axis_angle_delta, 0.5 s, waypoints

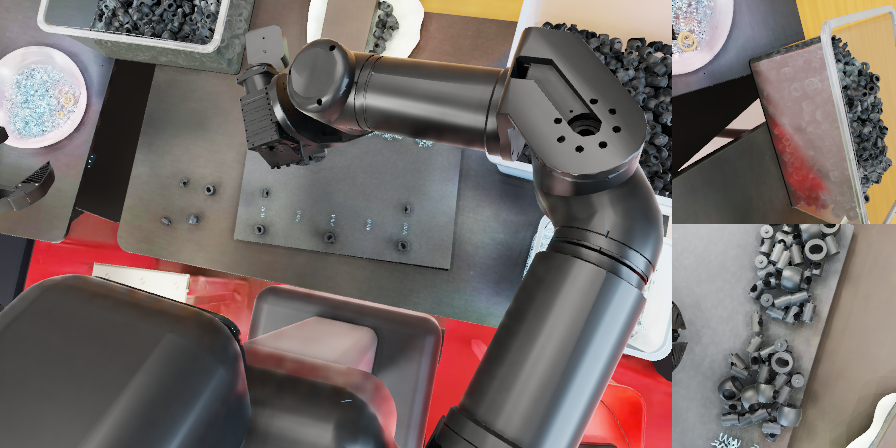R 334 34 48, 0 1 -100, 37 -93 -1, 8. L 267 438 127, 76 -32 -57, -39 -92 -1, 94. Camera 181 -170 850, 7 18 -98, 19 -97 -16

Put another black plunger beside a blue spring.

right position: -3.1 -5.8 0.1; rotation: -0.01 0.02 -1.00 9.3; gripper: 0.0
